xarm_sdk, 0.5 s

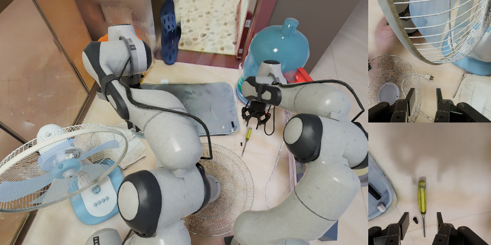R 535 -409 84, -31 7 -95, -53 -84 12, 46. L 462 151 353, -49 8 -87, 57 79 -24, 35. Camera 19 33 1080, 51 -8 -86, -16 -99 0
right.set_servo_cartesian([535.1, -409.0, 84.5, 173.0, 17.4, -34.2])
right.set_gripper_position(443)
left.set_servo_cartesian([461.7, 150.6, 352.7, -164.4, -25.5, 137.2])
left.set_gripper_position(340)

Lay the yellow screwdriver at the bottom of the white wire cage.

right.set_servo_cartesian([533.1, -407.3, 72.4, 173.0, 17.5, -34.1])
right.set_gripper_position(384)
left.set_servo_cartesian([461.7, 149.5, 352.2, -164.1, -25.2, 137.2])
left.set_gripper_position(335)
